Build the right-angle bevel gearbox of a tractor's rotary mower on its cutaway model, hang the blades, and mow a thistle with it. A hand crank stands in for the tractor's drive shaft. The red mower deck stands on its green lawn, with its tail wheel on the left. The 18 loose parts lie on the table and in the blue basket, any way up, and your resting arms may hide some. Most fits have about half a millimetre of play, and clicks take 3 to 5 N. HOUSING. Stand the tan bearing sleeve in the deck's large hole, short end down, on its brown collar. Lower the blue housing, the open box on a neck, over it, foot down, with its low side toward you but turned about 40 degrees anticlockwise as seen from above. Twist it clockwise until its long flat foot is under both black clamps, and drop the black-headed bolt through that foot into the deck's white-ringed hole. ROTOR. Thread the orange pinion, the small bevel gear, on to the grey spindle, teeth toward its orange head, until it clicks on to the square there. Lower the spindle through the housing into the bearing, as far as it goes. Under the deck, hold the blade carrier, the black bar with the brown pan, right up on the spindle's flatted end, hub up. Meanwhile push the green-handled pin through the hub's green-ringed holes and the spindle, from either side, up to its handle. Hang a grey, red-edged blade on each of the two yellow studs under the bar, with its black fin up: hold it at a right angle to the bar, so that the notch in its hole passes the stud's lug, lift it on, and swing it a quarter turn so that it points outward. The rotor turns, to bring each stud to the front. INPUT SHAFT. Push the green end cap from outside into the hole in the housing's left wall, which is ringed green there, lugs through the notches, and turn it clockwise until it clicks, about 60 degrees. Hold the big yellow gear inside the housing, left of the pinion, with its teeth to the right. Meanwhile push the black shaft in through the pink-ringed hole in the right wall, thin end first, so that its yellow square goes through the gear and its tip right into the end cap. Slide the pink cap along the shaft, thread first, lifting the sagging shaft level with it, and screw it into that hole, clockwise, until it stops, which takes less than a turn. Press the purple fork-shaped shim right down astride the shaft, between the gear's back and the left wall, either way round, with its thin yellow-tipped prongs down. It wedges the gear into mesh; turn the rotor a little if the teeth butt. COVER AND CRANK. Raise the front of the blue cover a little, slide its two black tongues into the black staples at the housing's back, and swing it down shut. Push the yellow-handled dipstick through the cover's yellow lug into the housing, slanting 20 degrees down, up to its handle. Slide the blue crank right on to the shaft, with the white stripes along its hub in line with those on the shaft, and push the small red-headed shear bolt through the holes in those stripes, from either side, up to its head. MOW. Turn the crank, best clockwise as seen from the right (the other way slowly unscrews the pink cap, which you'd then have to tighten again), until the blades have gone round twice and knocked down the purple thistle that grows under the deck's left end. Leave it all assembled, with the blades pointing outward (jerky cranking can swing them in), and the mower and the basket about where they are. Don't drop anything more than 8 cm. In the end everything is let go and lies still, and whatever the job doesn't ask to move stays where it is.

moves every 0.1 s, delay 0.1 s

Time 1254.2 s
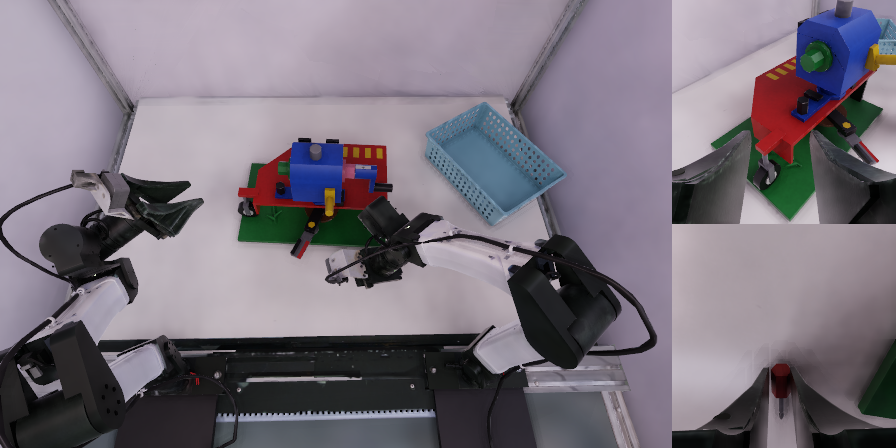C562 R520707320460592495472493596014 L434647343576487564564500423041

hold
hold
hold
hold
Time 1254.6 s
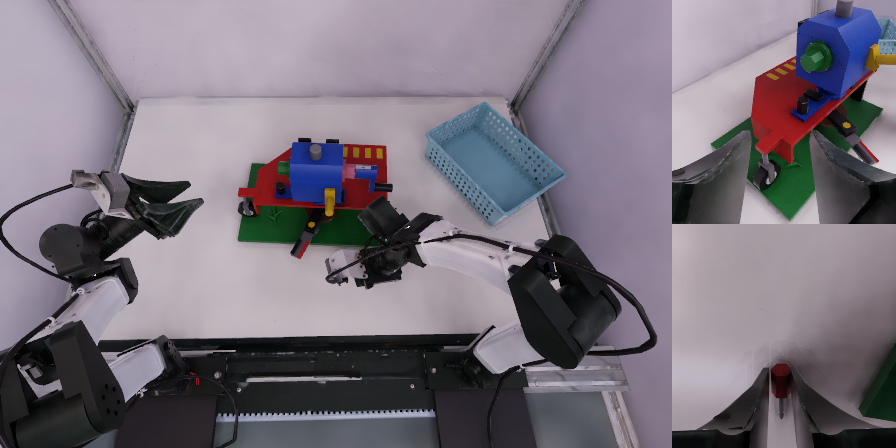C562 R520707320460591495472493596014 L434647343576487564564500423041

R500500500500501499514
R500500500500501499514
R500500500500500499513
hold
hold
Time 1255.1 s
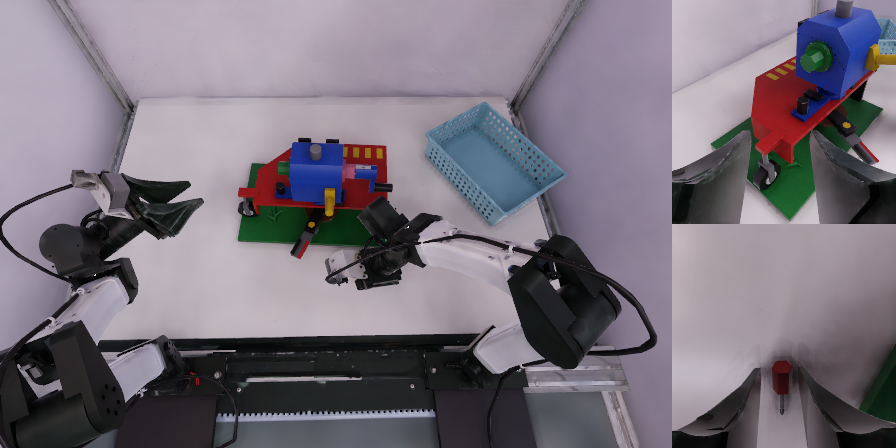C562 R520707320460592495472493596027 L434647343576487564564500423041

hold
hold
R504491501
R506483501
R506483502
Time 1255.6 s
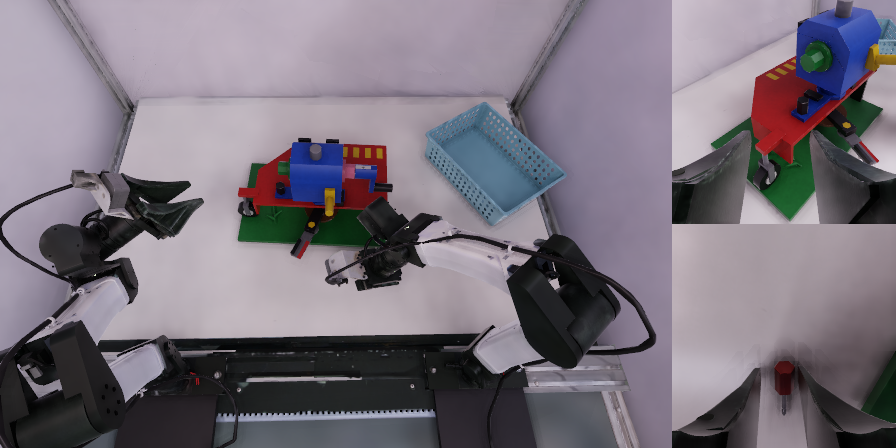C562 R521707319462592493471496596027 L434647343576487564564500423041

R502483506503501502500
R500485507504500503500
R500489507503500502500
R500490507503500502500
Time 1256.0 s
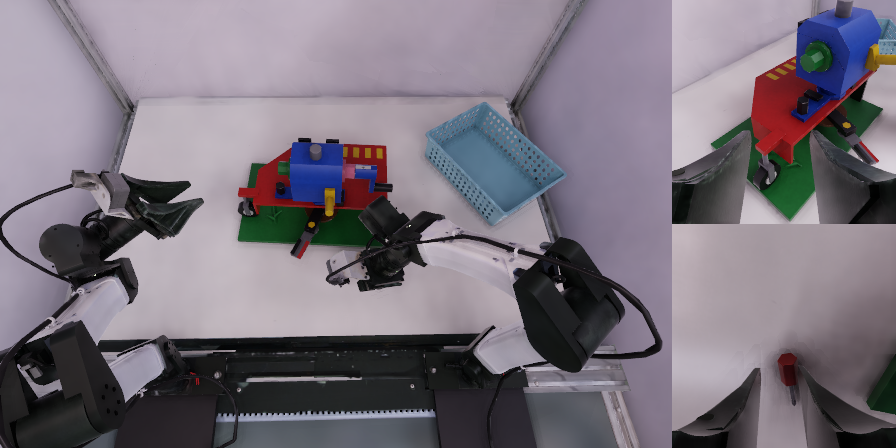C562 R522705318462592493471496596027 L434647343576487564564500423041

R499490507503500502500
R498491507503500502500
R497492506503500502500
R498496504
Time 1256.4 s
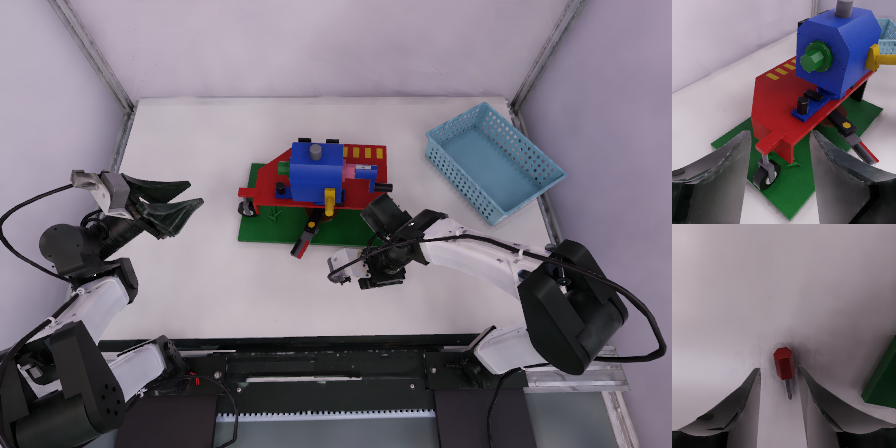C562 R521703320461592495472493596027 L434647343576487564564500423041

hold
hold
hold
R503489500498504503500 L495509504497499505500
R505478499497507505500 L490519509495498510500
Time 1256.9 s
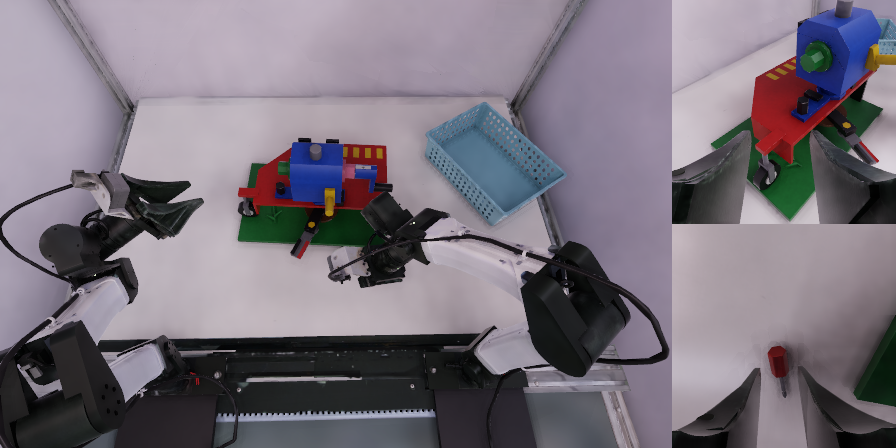C562 R521702320460592495472493596027 L434647343576487564564500423041

R507473502497512511500 L502529508490500512495
R506472504497514516500 L516537504486503513495
R504483500496511514500 L519535499486504510500
R504489497495511513500 L530530495486505508500
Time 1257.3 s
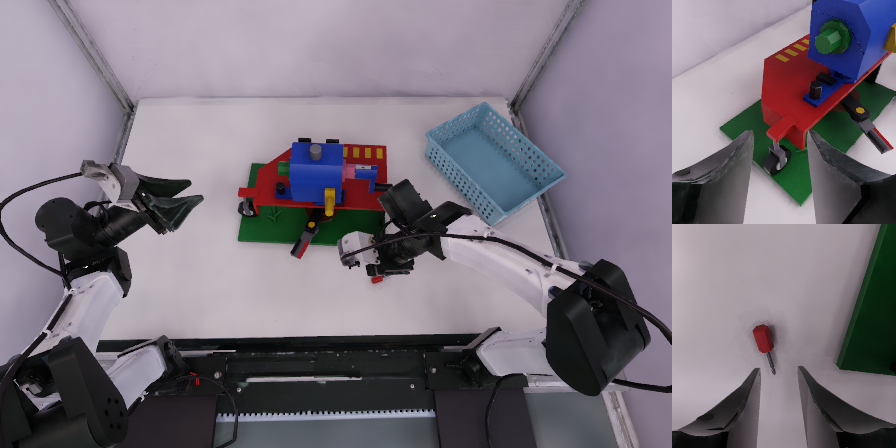C562 R525692325450586503485487598027 L436653346577500564564500423037

R503491495494510514500 L534522493487505506500
R503491495495511514500 L539514491489506505500
R506487498496512516500 L543506489491507504500
R504486498497511517500 L540503489491505504500
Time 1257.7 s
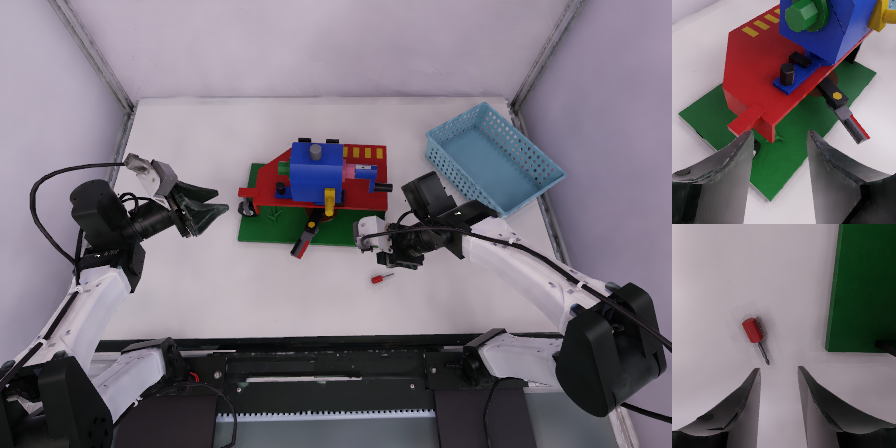C562 R527687326441580509497487599027 L447659345580512559560492420037

R504487498497510516500 L538501489492505503500
R505486499498510517500 L539498487493505503500
R504484500499510518500 L539497485494504503500
R504486499499509517500 L536496485495504502500
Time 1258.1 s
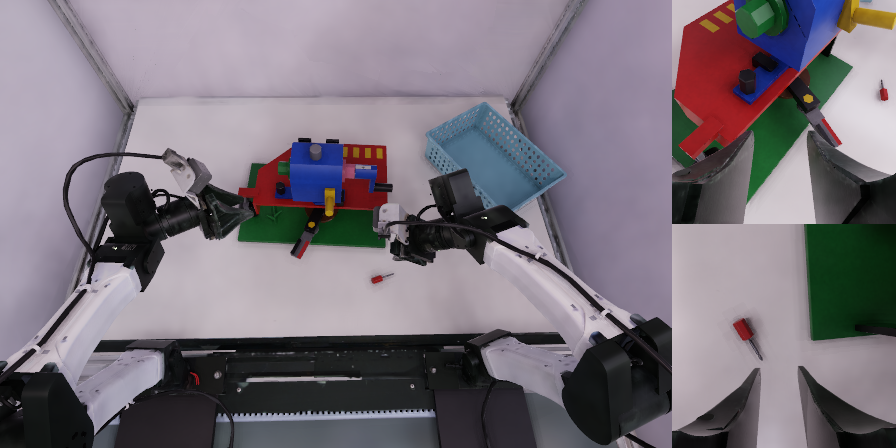C562 R531680328432571518511485598027 L460660342583521552555488417037

R503484501500509517500 L536492482496503502500
R503484503500509518500 L536488482496502502500
R502486504500508517500 L534486482497503501500
R503486506501508518500 L535485479498503501500
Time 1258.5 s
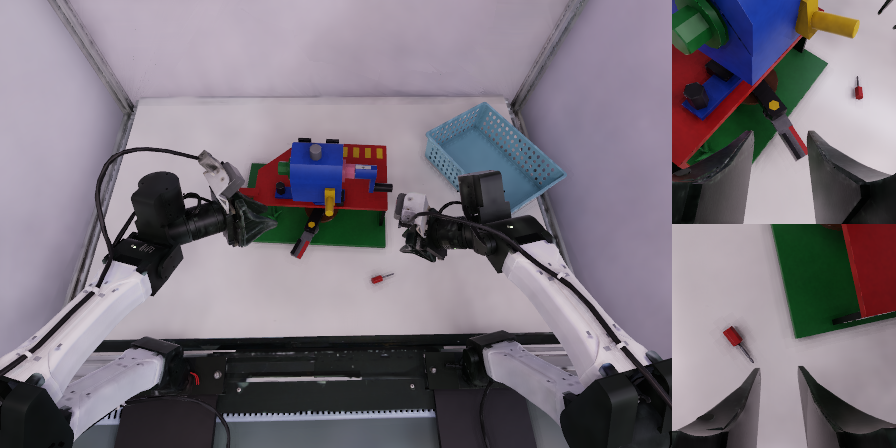C562 R534673331425560529525484596027 L472659336585527546551486415037

R503485508502508518500 L533486478498502501500
R503486508502507517500 L531487477
R503484511503508518500 L532486475499502500500
R503483513503507519500 L531485475499502500500
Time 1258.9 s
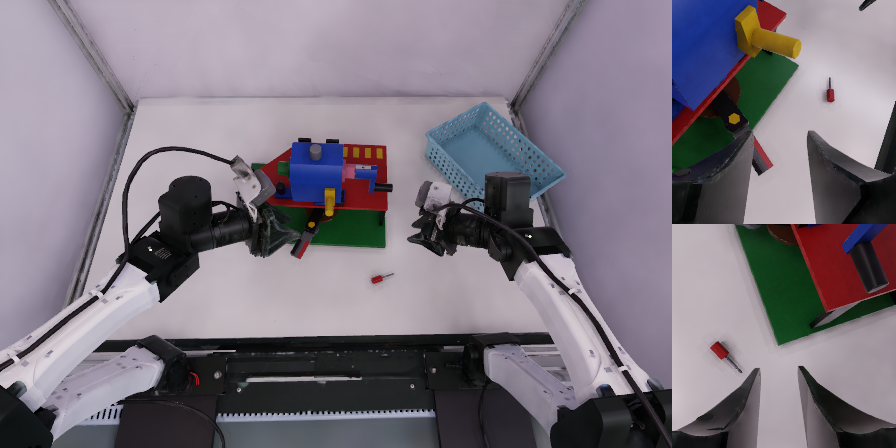C562 R537667334422548540537483592027 L482658330585531542548485414037

R503486513503507518500 L530486476500502500500
R505483516504507519500 L532489475500503501500
R505482518505506520500 L532494476500503502500
R505482517505505519500 L531498478500504503500
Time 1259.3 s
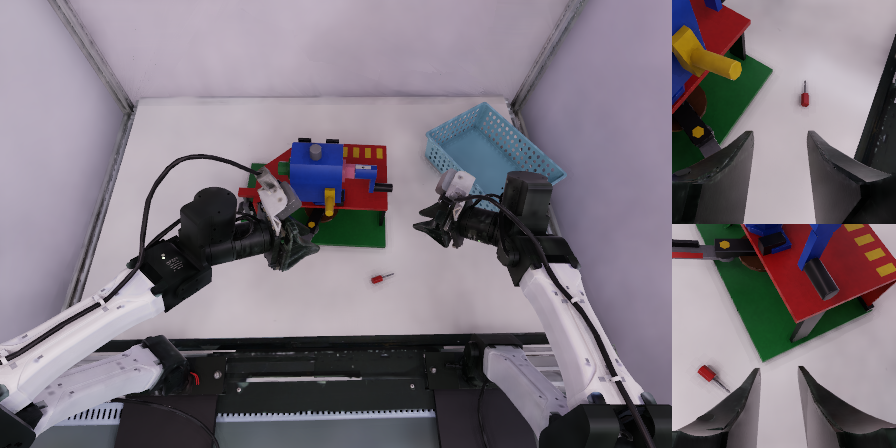C562 R541662339420533550548486586027 L493656321586534538544486411037

R507481519506505520500 L533506481500505505500
R508479520506504521500 L534511485501505506500
R508482518505503520500 L532512487502505506500
R510480515506502520500 L530519492503506507500
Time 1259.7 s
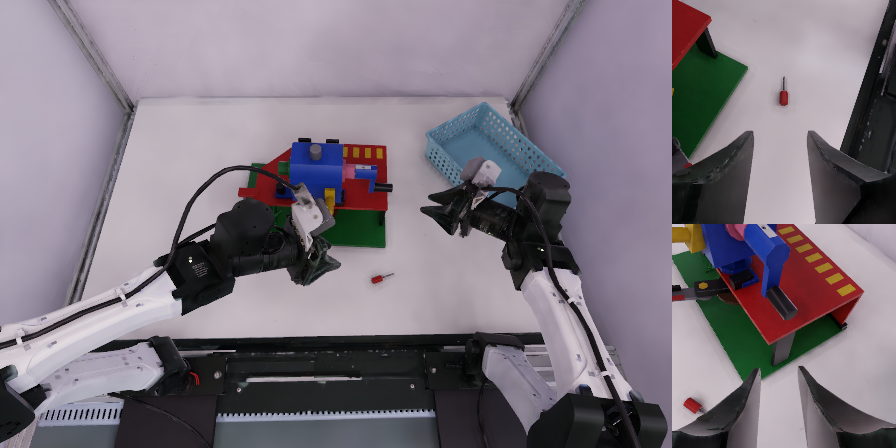C562 R545655345421516559558490581027 L503662315584543532540488409037

R511479511507500520500 L528522498504507506500
R511481508507500519500 L526520503504507505500
R510481500507498517500 L525523506505509504500
R507481492508496515500 L525522509506510503500
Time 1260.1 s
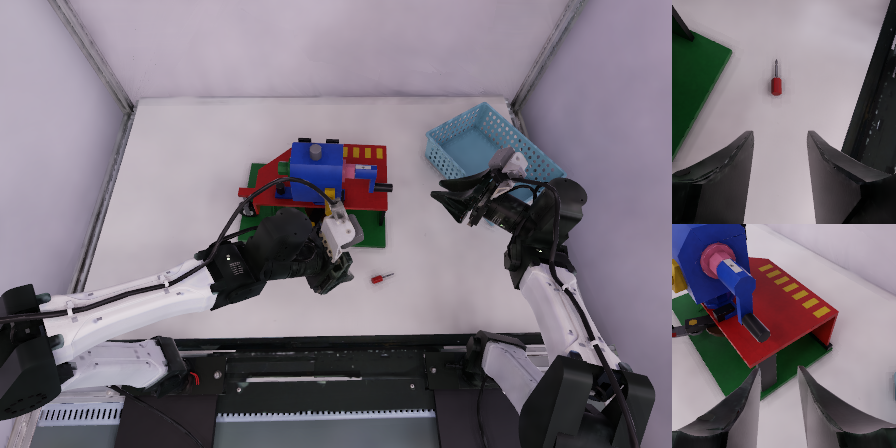C562 R550650350421500562562497579027 L508674315579555527538491408037

R506484488507496512500 L525516509506510500500
R503489489505497508500 L525520509505511500500
R498494491503497505500 L524519507505511499500
R496498494501498503500 L523514505505511498500
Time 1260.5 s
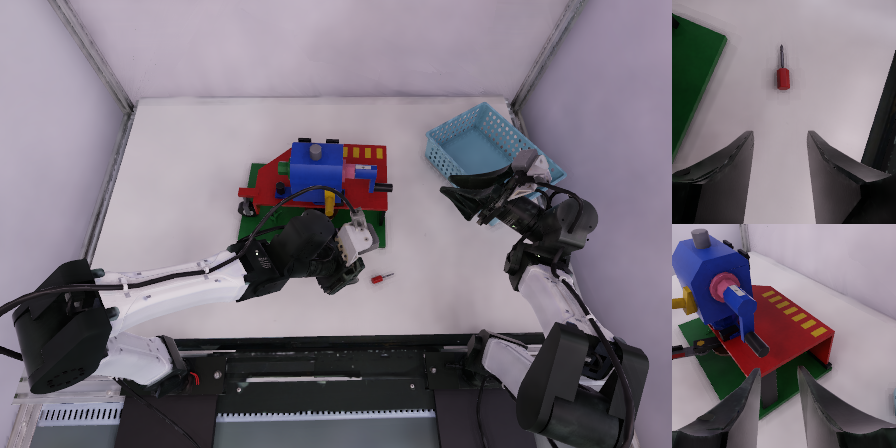C562 R552645348420489559560497580027 L511685318575562524533496406037

R497505496499499503500 L522511504504511497500
R498509498497500503500 L520506503504510496500
R499510498496500503500 L520502502504509495500
R499510499496500503500 L517501502503508495500
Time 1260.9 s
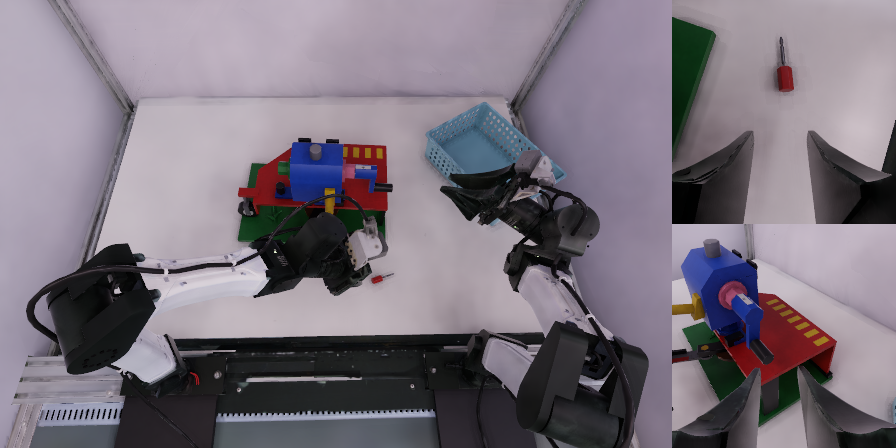C562 R551645347419487558559497581027 L513693319573565521528498404037

R500506500498500502500 L515497501502507494500
R500502501 L515495500502507494500
L515495500502507493500
L514496501502507494500
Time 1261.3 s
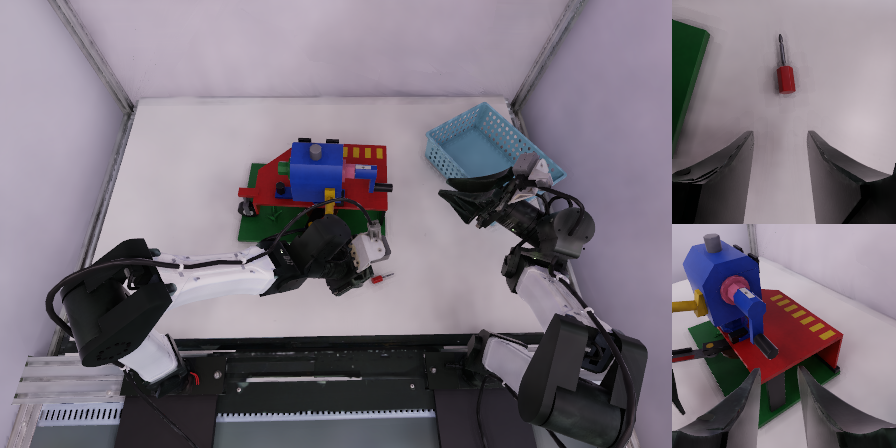C562 R551647347419487558558500581027 L514695320572566519526499404037

L514498501502507494500
L513499501501506495500
L513496501501506494500
L513492501501505493500
